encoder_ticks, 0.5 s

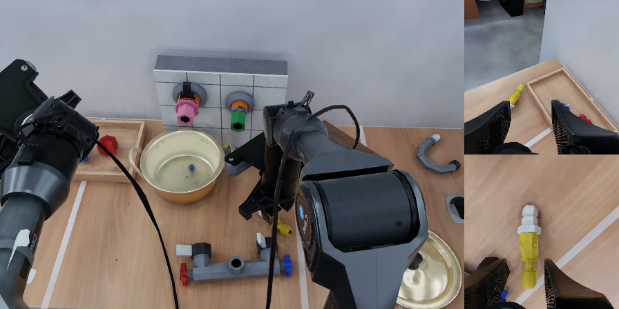R joints 8 96 -57 -1 59 -31, 276 -95 58, -3 -1 -100, 69 -72 -1, 37. L joints 2 65 -50 49 51 -82, 271 304 239, 50 63 -60, 85 -50 18, 42. Camera -133 -41 702, 64 4 -77, 6 -100 0
2134,3141,1396,2041,2714,1700,37,2072,2783,1484,2604,2626,1114,42

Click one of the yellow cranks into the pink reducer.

2139,3176,1433,2026,2651,1715,38,2072,2783,1484,2604,2626,1114,43
